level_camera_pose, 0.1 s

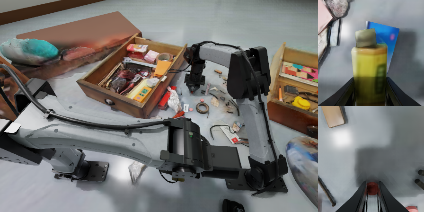R 167 544 512, 0 100 -2, 97 -1 -24, 16. L 47 446 104, 7 98 19, 99 -4 -17, 39. Camera 557, -3 80 60, 100 4 0
R542636378500600498597499476016 L512612276507598519599496483039

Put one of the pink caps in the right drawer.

R542636378500600498597500476000 L512612276508598520599496483037
